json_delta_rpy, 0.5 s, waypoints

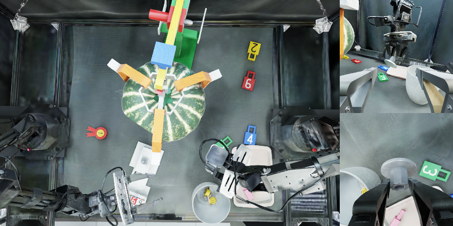R -108 -156 125, 0 36 -93, 85 -49 -19, 27. L -163 39 172, 27 -96 8, -96 -26 13, 62. Camera 0 -2 853, 9 0 -100, 1 -100 0

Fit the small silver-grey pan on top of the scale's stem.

{"right": {"position": {"x": -1.9, "y": 36.1, "z": 36.3}, "rotation": {"roll": -2.2, "pitch": -28.0, "yaw": 35.8}, "grip": 0.13}, "left": {"position": {"x": 4.1, "y": -19.6, "z": 21.3}, "rotation": {"roll": -3.8, "pitch": -1.8, "yaw": -4.9}, "grip": 1.00}}
